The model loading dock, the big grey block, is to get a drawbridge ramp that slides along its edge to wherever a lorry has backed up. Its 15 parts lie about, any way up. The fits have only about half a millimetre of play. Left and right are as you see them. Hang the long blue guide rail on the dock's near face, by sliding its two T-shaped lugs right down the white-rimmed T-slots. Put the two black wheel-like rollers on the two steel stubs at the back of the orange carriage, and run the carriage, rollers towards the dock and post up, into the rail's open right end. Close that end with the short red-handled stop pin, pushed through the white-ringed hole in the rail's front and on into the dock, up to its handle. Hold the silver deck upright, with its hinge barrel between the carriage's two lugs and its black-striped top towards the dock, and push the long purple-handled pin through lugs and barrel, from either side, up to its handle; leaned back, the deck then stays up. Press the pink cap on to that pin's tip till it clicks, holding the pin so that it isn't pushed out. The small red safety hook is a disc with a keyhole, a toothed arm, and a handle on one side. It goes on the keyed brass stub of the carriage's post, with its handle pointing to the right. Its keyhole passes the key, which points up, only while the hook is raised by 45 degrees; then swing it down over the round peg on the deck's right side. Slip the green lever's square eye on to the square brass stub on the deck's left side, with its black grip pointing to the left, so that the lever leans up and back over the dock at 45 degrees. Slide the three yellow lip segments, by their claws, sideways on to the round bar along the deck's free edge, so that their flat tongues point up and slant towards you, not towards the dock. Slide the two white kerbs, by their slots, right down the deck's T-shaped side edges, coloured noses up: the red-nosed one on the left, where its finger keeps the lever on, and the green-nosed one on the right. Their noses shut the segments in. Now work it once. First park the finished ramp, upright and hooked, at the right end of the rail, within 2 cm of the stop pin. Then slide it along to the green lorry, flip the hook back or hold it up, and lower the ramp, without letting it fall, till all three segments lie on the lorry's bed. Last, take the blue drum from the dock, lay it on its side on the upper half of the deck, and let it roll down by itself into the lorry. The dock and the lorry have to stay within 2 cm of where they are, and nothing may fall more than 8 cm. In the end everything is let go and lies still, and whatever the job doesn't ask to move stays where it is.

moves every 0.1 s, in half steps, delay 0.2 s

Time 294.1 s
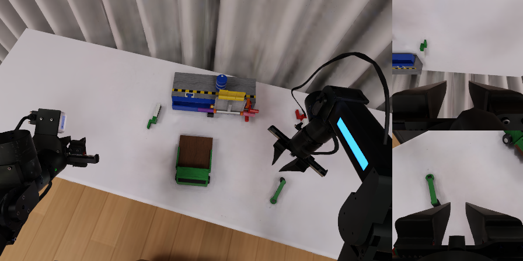C567 R558675296468590470425496566021 L434644307507570571400500510032

R504546457492478499500
R498530480498490500500
R501514492
R501502496
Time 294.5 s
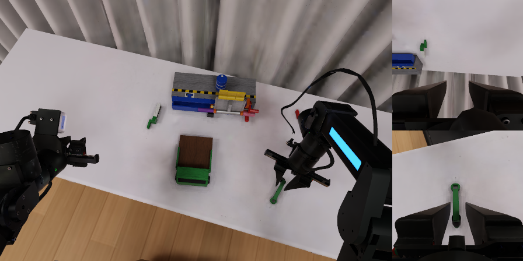C567 R560682285476587458413500549021 L434644307507570571400500510032

R501500494
R501500494
R501500494
R501500494
R501500496
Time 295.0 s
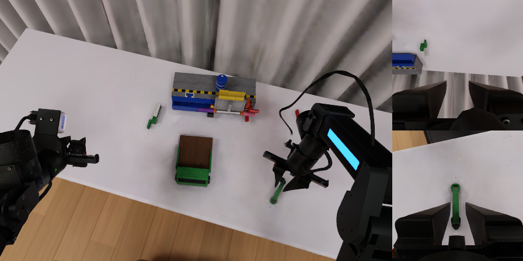C567 R560683285476588458412499548021 L434644307507570571400500510032

hold
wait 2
R497506492
R496514489
R496512491
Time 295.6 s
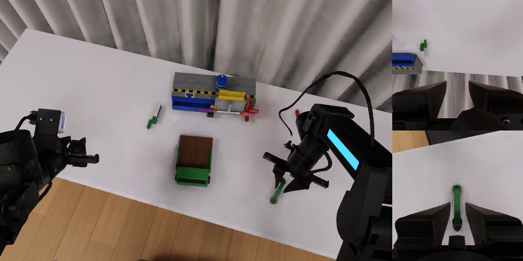C567 R560683284477587457412500547021 L434644307507570571400500510032

R497512496
R498512498
R498512498
R496512499
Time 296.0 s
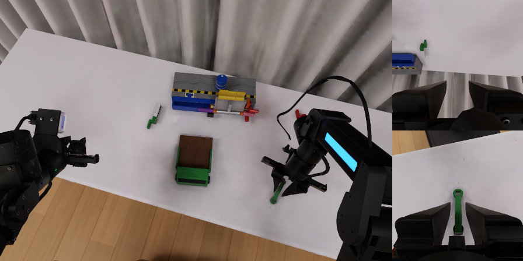C567 R560685282477587456412500547021 L434644307507570571400500510032

R495512497
R497512496
R497512496
R498508498500502498478
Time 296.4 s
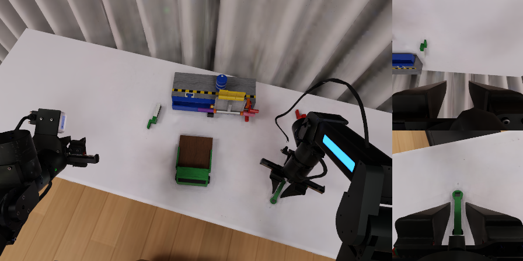C567 R559687281477587457411500546021 L434644307507570571400500510032

R498504500500502498478
R498504500500502500490
R500504500500502500491
R500504500500502500491
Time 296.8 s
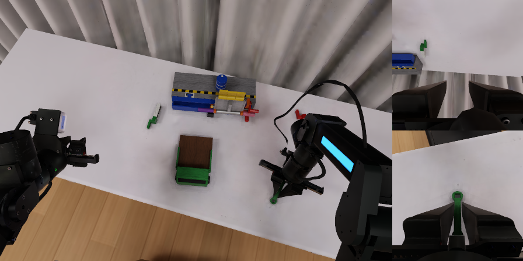C567 R559688281478587457411500546009 L434644307507570571400500510032

R500504500500502500491
hold
hold
hold
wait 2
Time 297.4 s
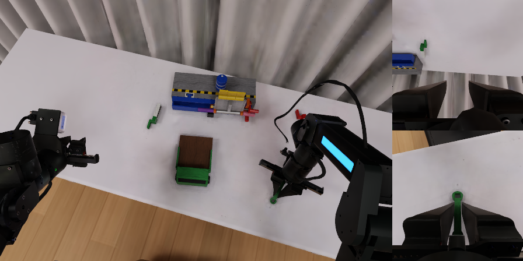C567 R559688281477587457412500547009 L434644307507570571400500510032

R500486502 L513500502501512506491
R500470502 L525500503502524512491
R489462508508492509491 L545500504506544521494
R479460516515484517491 L558500506509556527500
R458466528528472531491 L569500508514566532500
R445470535538464540491 L572500507516570534500
